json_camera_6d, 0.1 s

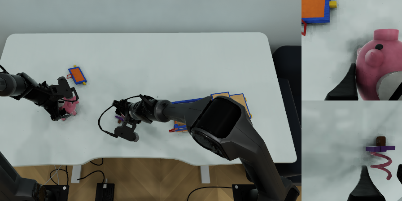R -90 44 868, -35 6 93, -85 -43 -29, 48. L -327 21 866, 22 27 94, 48 81 -34, 76. Camera 854, 1 -40 -92
{"right": {"position": [-0.090, 0.044, 0.868], "rotation": [-0.385, 0.900, -0.205, -0.852, -0.432, -0.295], "gripper": 0.048}, "left": {"position": [-0.327, 0.021, 0.866], "rotation": [0.850, -0.525, -0.048, 0.480, 0.808, -0.342], "gripper": 0.076}}

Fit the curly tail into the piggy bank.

{"right": {"position": [-0.095, 0.043, 0.873], "rotation": [-0.387, 0.900, -0.200, -0.849, -0.432, -0.304], "gripper": 0.047}, "left": {"position": [-0.327, 0.021, 0.866], "rotation": [0.850, -0.525, -0.048, 0.480, 0.807, -0.343], "gripper": 0.034}}
